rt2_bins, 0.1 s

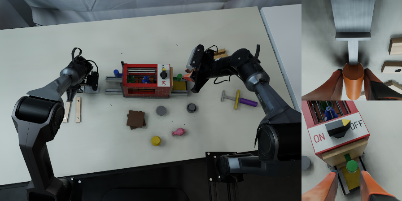R 331 -200 166, 31 51 -80, 85 -53 -1, 22. L 398 267 21, 9 47 -88, -99 17 -1, 22. Camera 6 -2 869, 32 -7 -94, -14 -99 2

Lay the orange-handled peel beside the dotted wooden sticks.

0 128 128 127 127 127 129 200 128 128 128 128 128 128 227
